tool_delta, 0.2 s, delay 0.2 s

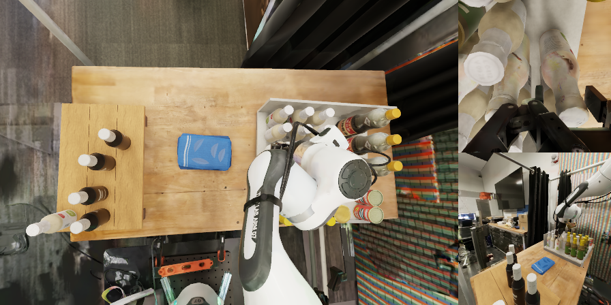R 269 727 84, 0 97 26, -100 -1 2, 44. Camera 912, 13 99 9, 99 -14 0

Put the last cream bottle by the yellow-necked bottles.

R494501471499499500508
